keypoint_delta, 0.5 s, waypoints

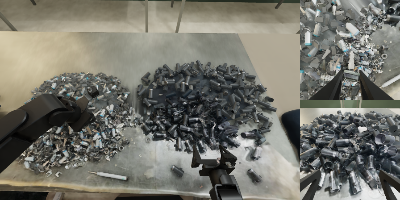R 238 549 80, -1 38 93, 100 0 1, 99. L -210 485 178, 20 95 23, 74 1 -68, 29. Camera 646, 2 89 46, 100 -2 0

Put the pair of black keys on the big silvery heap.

R500500500505500500496500500 L433492552486496534493497502
